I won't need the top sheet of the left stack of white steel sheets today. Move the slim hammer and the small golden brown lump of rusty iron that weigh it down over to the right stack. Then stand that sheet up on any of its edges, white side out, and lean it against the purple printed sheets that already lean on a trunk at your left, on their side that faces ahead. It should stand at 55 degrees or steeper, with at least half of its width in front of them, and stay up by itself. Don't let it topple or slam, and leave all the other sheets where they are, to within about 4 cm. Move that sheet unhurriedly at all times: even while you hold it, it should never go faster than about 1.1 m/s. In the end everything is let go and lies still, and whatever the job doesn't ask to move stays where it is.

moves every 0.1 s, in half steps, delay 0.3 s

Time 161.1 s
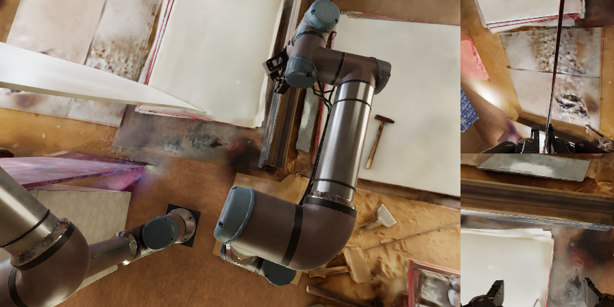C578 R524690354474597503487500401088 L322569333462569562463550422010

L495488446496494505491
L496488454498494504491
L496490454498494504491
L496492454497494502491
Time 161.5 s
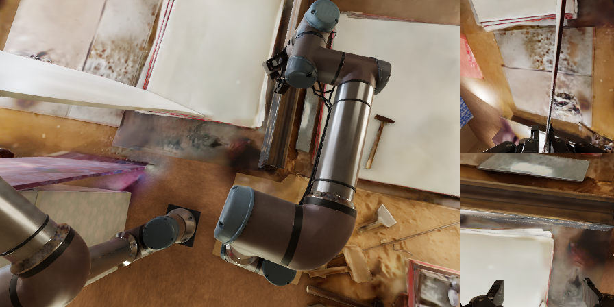C578 R524690354474597503487500401088 L322568327460570559464547419010

L497494452495494503491
L497494449495494503491
L498494446495494503491
L498494446495494503491
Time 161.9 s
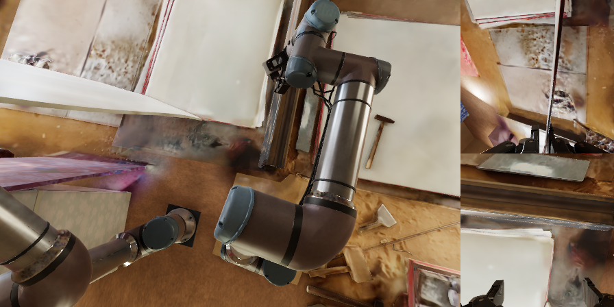C578 R524690354474597503487500401088 L321567322458570557465545418010

L498494446495494503491
L498494446495494503491
L496496454497494502491
L498496453497494502491
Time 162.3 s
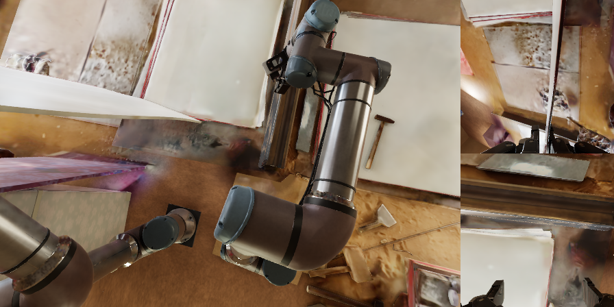C578 R524690354474597503487500401088 L321567316455571554467543416010

L498496453496494501491
L499496451494494502491
L500494450494494502491
L501494447495494503491
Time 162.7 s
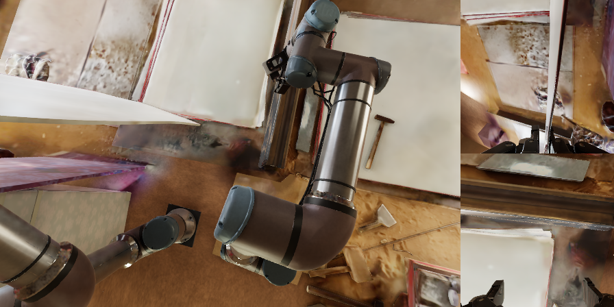C578 R524690354474597503487500401088 L321567310454572552468541415010

L500492445497492502491
L500492445497492502491
L500494445497492502491
L501496454497494502491
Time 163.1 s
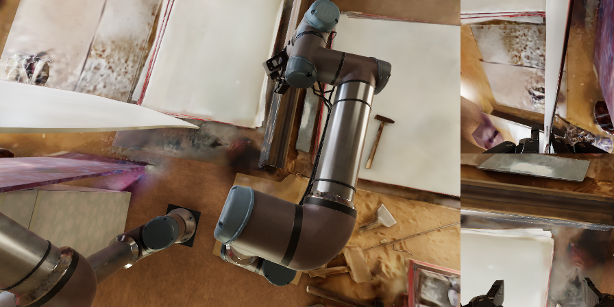C578 R524690354474597503487500401088 L321567305452573549470538413010

L501496454497494502491
L502498456497494502491
L501496451497494502491
L502496448497492502491
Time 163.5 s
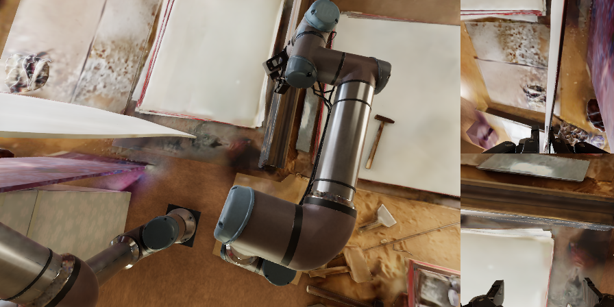C578 R524690354474597503487500401088 L321566299450573546472537411010

L504496447495492503491
L502496446494492502491
L502496446494492502491
L504496447496494501491
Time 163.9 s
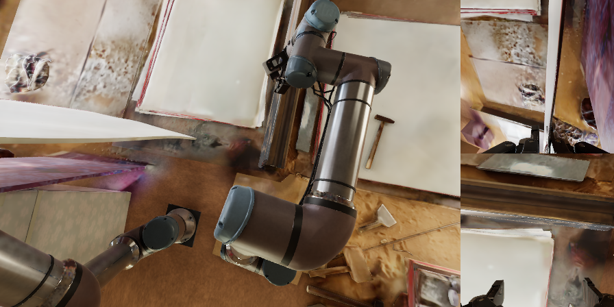C578 R524690354474597503487500401088 L321566294449574544474535410010

L502494456497494502491
L502494456497494502491
L502494453497494502491
L501494451497494502491
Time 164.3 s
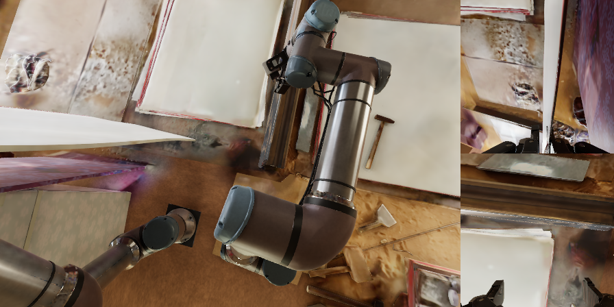C578 R524690354474597503487500401088 L321566288447575540476532408010

L502492448497494502491
L504492447497494502491
L504490447497494502491
L505490446497494502491
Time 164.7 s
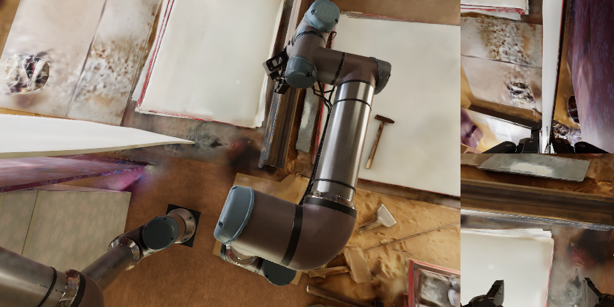C578 R524690354474597503487500401088 L322566283446575538478531407010

L504490447497492502491
L504492455498494501491
L502492456498494501490
L501492458
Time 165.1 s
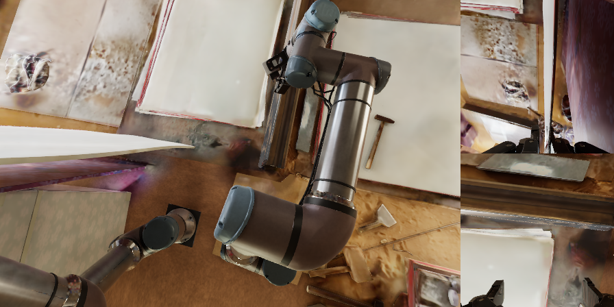C578 R524690354474597503487500401088 L322565277445576535480529406010

L502492460498496501490
L501492461497496502490
L503494465
L501494466
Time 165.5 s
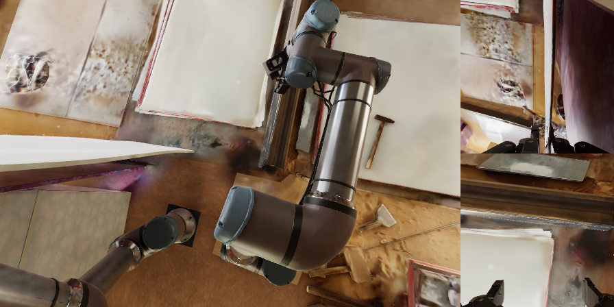C578 R524690354474597503487500401088 L322565272444576533482528406010

L501494468498496501490
L500494471
L502494474
L502494477
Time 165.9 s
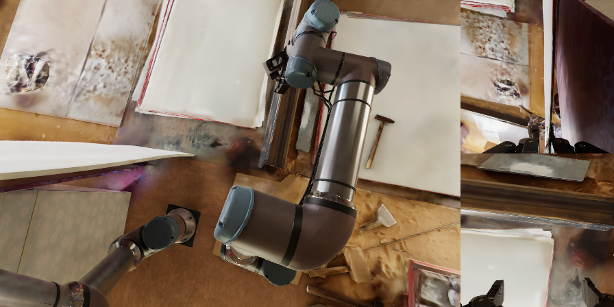C578 R524690354474597503487500401088 L323564268443576531483526405010

L503494479498498501490
L501494480
L501496483
L501496483
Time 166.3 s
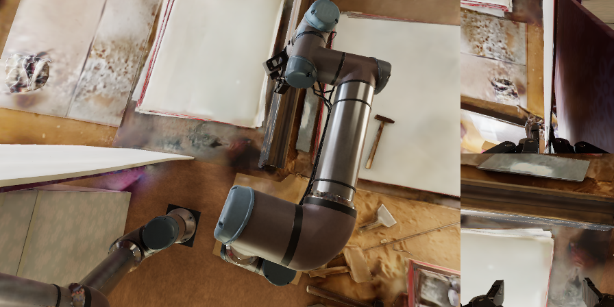C578 R524690354474597503487500401088 L323564265443576530485526405010

L500496486
L500496486
L501496487500498500490
L501496487
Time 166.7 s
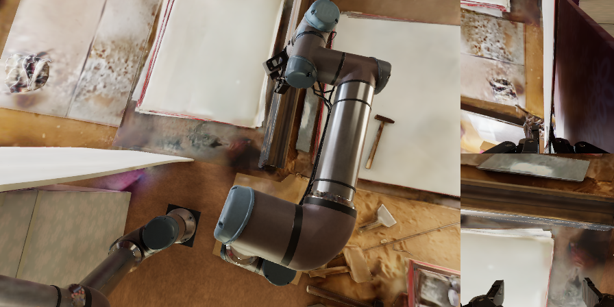C578 R524690354474597503487500401088 L323564263443577529485525404010

L501496487
L500496488
L501496490
L501496490498498501490
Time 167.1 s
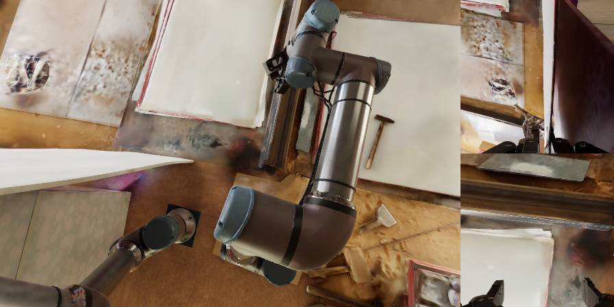C578 R524690354474597503487500401088 L323564262442577529485525404010

L501496490
L500496488
L501496490
L499498491
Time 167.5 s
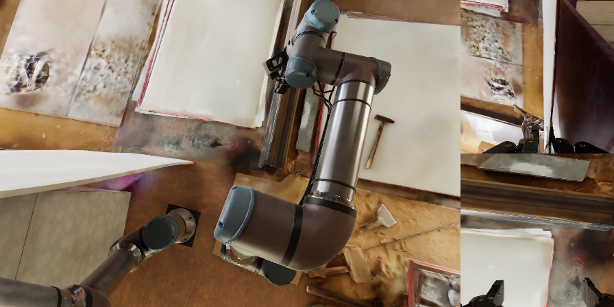C578 R524690354474597503487500401088 L323564261442577528486524404010

L500498493
L500498493
L499498496
L501498497
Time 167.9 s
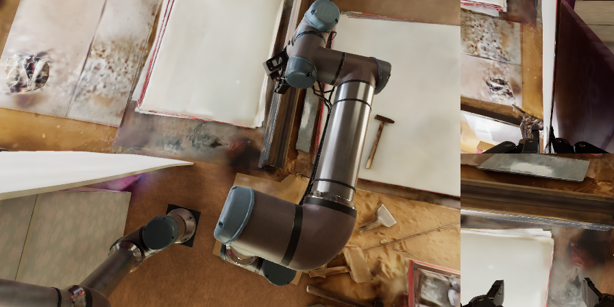C578 R524690354474597503487500401088 L323564260442577527486524404010

hold
hold
hold
hold
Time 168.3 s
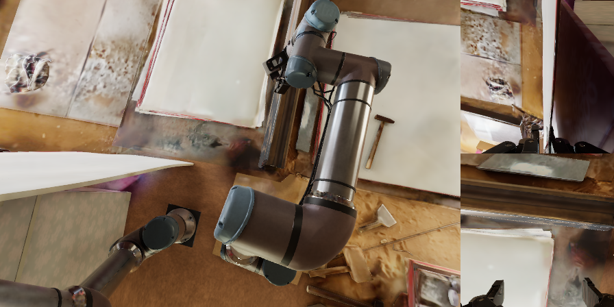C578 R524690354474597503487500401088 L323563259442577527486524404010

hold
hold
hold
L498502489
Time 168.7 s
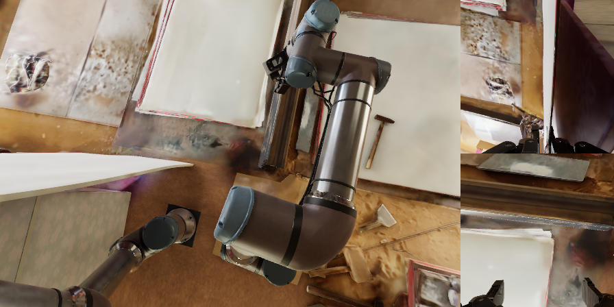C578 R524690354474597503487500401088 L323563259442577527486524404010

L496504476
L496506464
L495506463
L497506471500500500514
L497504481500500500511
L500502488500500500511
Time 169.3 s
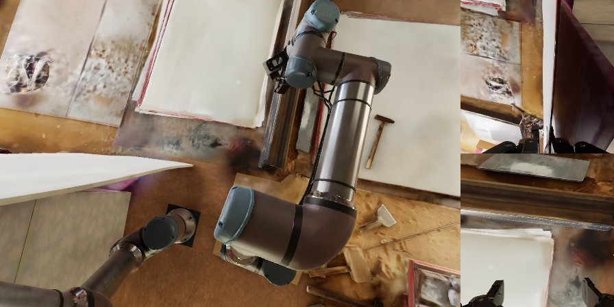C578 R524690354474597503487500401088 L323564257442577527486524404010

L499502496500500500511
L501502497500500500510
hold
L500504500
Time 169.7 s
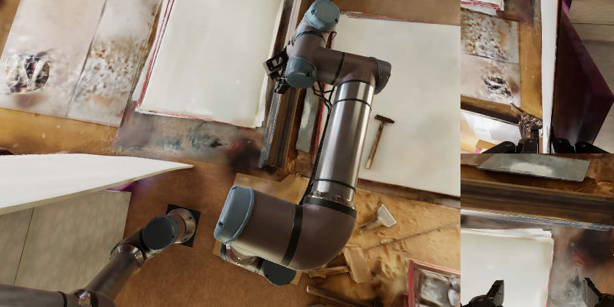C578 R524690354474597503487500401088 L322564254442576528486524404017

hold
hold
hold
hold
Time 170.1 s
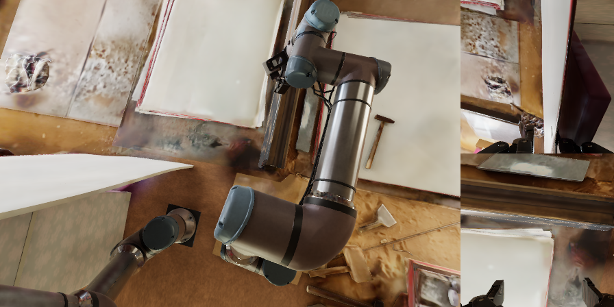C578 R524690354474597503487500401088 L323564254441576528486524404021

hold
hold
L500492500
L499484498
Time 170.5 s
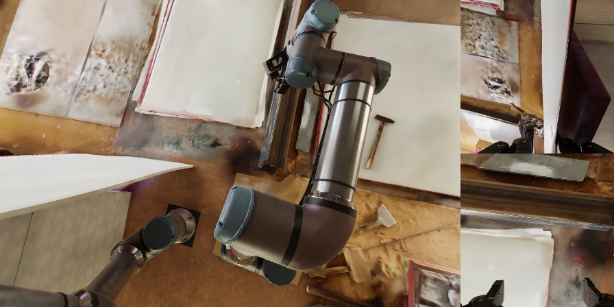C578 R524690354474597503487500401088 L323564254442576528486524404021

L498472494
L499462491
L500454488
L500448488
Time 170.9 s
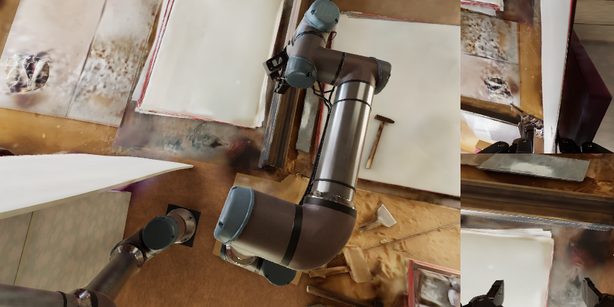C578 R524690354474597503487500401088 L322564254442577527486524404021

L507442486
L514440486
L529440483
L543444481
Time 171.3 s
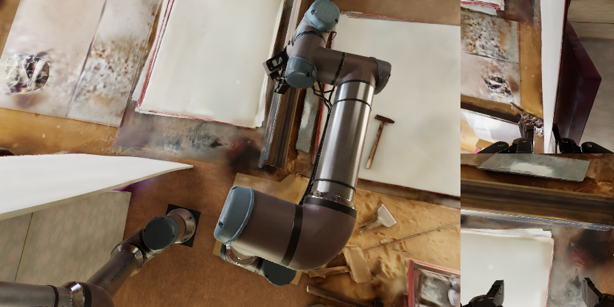C578 R524690354474597503487500401088 L322559253442577527486524404022

L547452484500500500540
L547458484500500500540
L533472488500500500540
L521482491500500500540
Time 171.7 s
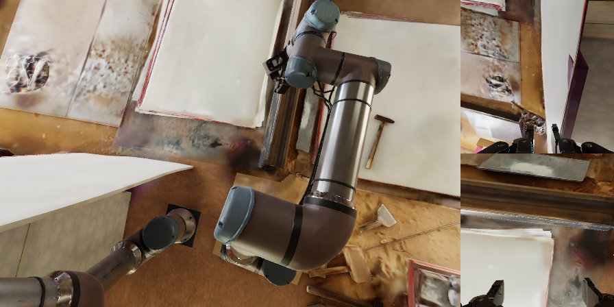C578 R524690354474597503487500401088 L325552251442577527486524404022

L511490495501500502540
L505494497501500502540
L503496498501500502529
L502498496500500500527
